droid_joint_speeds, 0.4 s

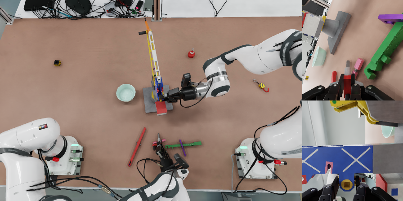R joints -3 27 42 -144 110 111 -80, 242 -18 192, -21 98 0, -2 0 -100, 35. L joints 22 -79 -120 -95 -13 106 -49, 29 -10 27, 85 27 -45, -28 -49 -82, 16. Camera -124 9 1060, 38 3 -93, 2 -100 -3

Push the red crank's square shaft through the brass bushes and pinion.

[0.00, 0.00, 0.00, 0.00, 0.00, 0.00, 0.00, 1.00, -0.12, 0.19, 0.21, -0.12, 0.06, -0.10, 0.15, 1.00]
